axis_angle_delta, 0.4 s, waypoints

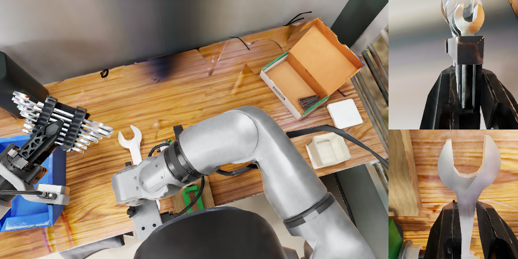R 202 91 37, 12 3 -99, -1 100 3, 17. L 304 181 211, 60 -80 -3, 12 13 -98, 19. Camera 87 15 698, 30 -8 -95, -27 -96 0

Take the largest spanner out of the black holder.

right position: 0.7 -0.2 -0.9; rotation: -0.09 -0.99 -0.05 1.5; gripper: 0.0
left gripper: 0.0
